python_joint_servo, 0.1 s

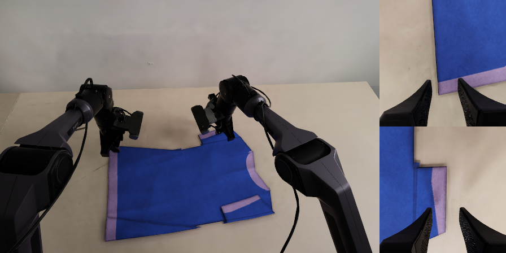R joints 15 145 -129 2 66 -87, 511 -85 35, 20 9 -98, 93 30 21, 37. L joints -10 130 -103 0 66 89, 455 238 38, 2 0 -100, -99 11 -2, 37. Camera 9 28 704, 60 -3 -80, -5 -100 0
right.servo_j([0.264, 2.537, -2.259, 0.042, 1.147, -1.521])
right.gripper.move(0.037)
left.servo_j([-0.181, 2.272, -1.803, 0.002, 1.152, 1.557])
left.gripper.move(0.037)

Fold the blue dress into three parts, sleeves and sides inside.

right.servo_j([0.265, 2.564, -2.276, 0.040, 1.136, -1.511])
right.gripper.move(0.038)
left.servo_j([-0.178, 2.306, -1.821, 0.002, 1.133, 1.565])
left.gripper.move(0.038)
